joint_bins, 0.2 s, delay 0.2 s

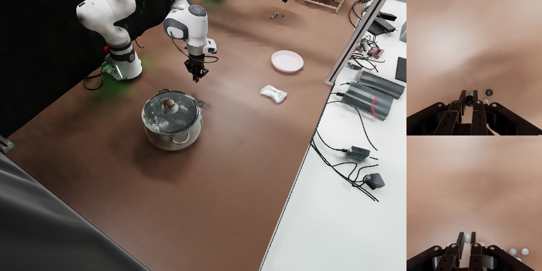R joints -17 3 30 -155 -2 155 -73, 383 -426 68, -5 -1 -100, 100 -6 -4, 15. L joints -3 12 6 -137 -5 150 -58, 504 557 87, 2 -2 -100, 90 -43 2, 15. Camera 857 -1143 855, -28 47 -84, 85 52 0

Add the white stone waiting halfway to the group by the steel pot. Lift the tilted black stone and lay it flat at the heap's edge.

128 139 118 129 110 138 136 0 130 137 126 130 124 134 131 1
